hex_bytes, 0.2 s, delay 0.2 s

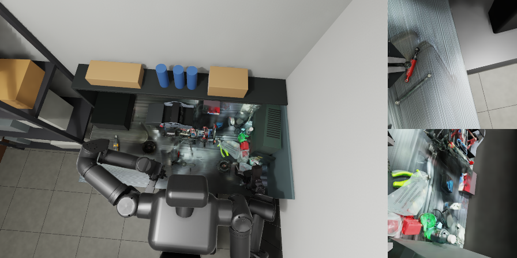R 321 1135 168, -16 57 80, 98 3 18, 107. L -200 1265 116, -1 100 1, -95 -1 33, 5. Camera 1357, 1 95 32, 100 -2 0

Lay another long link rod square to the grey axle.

8008008008008008000007CA6D08587FD7BE790FFF
